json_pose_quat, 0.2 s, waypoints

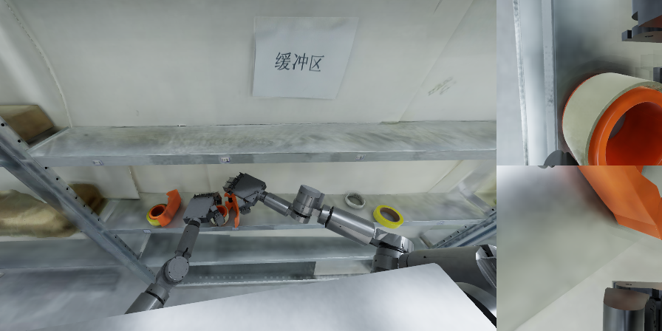R 535 -47 87, 19 1 -98, -94 -27 -18, 95, tips -59 -41 149, -89 -150 147, -64 -168 144, -6 -90 64. L 504 68 40, -5 -41 -91, 96 24 -16, 74, tips -57 71 137, -77 161 130, -47 172 130, -11 105 32. Base. Head -8 40. Camera 53 -6 692, 76 -11 -64, -14 -99 1
{"right": {"position": [0.535, -0.047, 0.087], "rotation": [0.060, -0.795, 0.600, -0.072], "gripper": 0.095, "thumb": [-0.059, -0.041, 0.149], "index": [-0.089, -0.150, 0.147], "middle": [-0.064, -0.168, 0.144], "ring": [-0.006, -0.090, 0.064]}, "left": {"position": [0.504, 0.068, 0.040], "rotation": [0.106, 0.590, 0.780, -0.181], "gripper": 0.074, "thumb": [-0.057, 0.071, 0.137], "index": [-0.077, 0.161, 0.130], "middle": [-0.047, 0.172, 0.130], "ring": [-0.011, 0.105, 0.032]}, "base": [0.000, 0.000, 0.000], "head": [-0.135, 0.697]}

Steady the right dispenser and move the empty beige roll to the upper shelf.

{"right": {"position": [0.535, -0.048, 0.086], "rotation": [0.056, -0.795, 0.600, -0.075], "gripper": 0.096, "thumb": [-0.059, -0.042, 0.149]}, "left": {"position": [0.502, 0.068, 0.041], "rotation": [0.103, 0.593, 0.779, -0.176], "gripper": 0.072}, "head": [-0.133, 0.694]}
